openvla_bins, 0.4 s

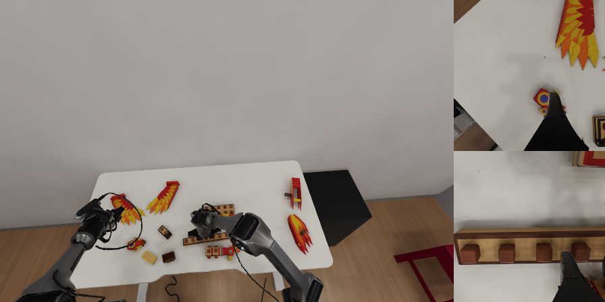R -97 400 1005, 2 64 77, 99 -13 8, 28. L -458 283 841, -32 36 88, 63 -61 48, 43. Camera 1073, -1 -63 -77

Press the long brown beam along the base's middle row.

128 131 131 128 128 128 70 128 128 128 128 128 128 111
